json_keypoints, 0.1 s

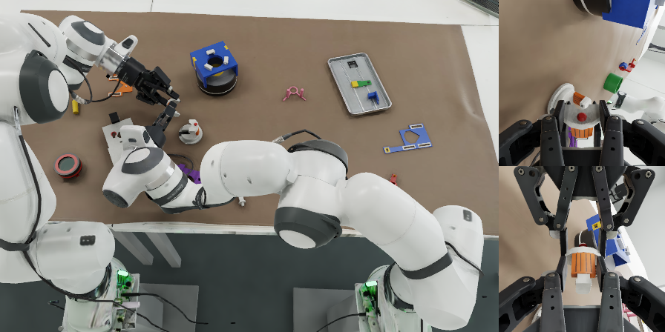R 467 244 80, 94 -22 -26, 10 -54 84, 37. L 501 243 77, -33 -80 -50, 10 -55 83, 44. Camera -181 9 1031, 44 0 -90, 3 -100 2
{"right": {"points": [354.1, 270.8, 111.6, 464.0, 259.6, 56.6, 469.9, 228.9, 104.3]}, "left": {"points": [540.6, 338.8, 136.6, 503.8, 225.0, 103.3, 497.4, 260.3, 50.8]}}

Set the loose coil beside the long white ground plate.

{"right": {"points": [354.2, 270.5, 111.6, 464.0, 259.7, 56.5, 470.1, 228.7, 104.4]}, "left": {"points": [540.4, 340.4, 135.7, 501.7, 238.0, 85.2, 499.3, 250.8, 66.3]}}
